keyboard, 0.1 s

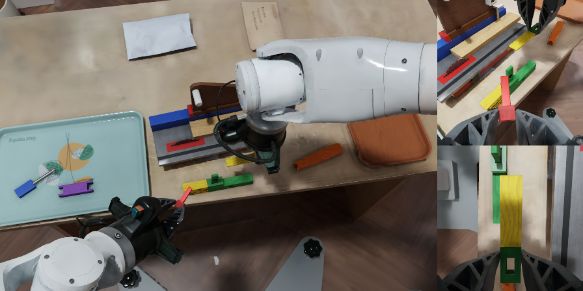R 87 724 331, 0 100 0, -20 0 98, 17. L -78 691 208, 48 64 59, 78 -1 -62, 14. Camera 824, 0 90 43, 100 0 0

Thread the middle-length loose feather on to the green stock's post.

R> a24 f2 s9 e1 x17 L> x14
